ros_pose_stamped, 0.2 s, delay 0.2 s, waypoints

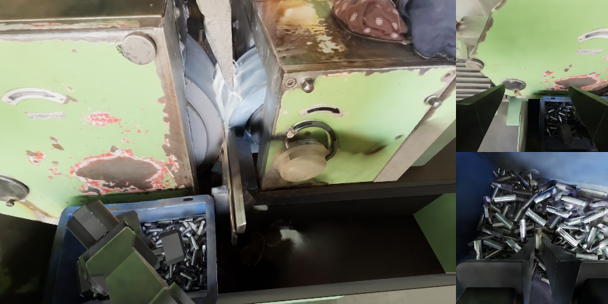R 330 79 78, 25 21 -94, 31 -94 -13, 7. L 354 250 411, 78 -1 -63, -1 -100 1, 86. Camera 179 -101 640, 60 -5 -80, -8 -100 0
right_pose: {position: {x: 0.3299, y: 0.0789, z: 0.0782}, orientation: {x: -0.975, y: -0.143, z: -0.144, w: 0.089}}
right_gripper: {position: 0.0075}
left_pose: {position: {x: 0.3537, y: 0.2497, z: 0.4111}, orientation: {x: 0.901, y: -0.002, z: 0.433, w: 0.005}}
left_gripper: {position: 0.0860}

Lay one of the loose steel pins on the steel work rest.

right_pose: {position: {x: 0.3347, y: 0.0748, z: 0.0943}, orientation: {x: -0.975, y: -0.143, z: -0.143, w: 0.094}}
right_gripper: {position: 0.0000}
left_pose: {position: {x: 0.3539, y: 0.2497, z: 0.4116}, orientation: {x: 0.901, y: -0.002, z: 0.434, w: 0.005}}
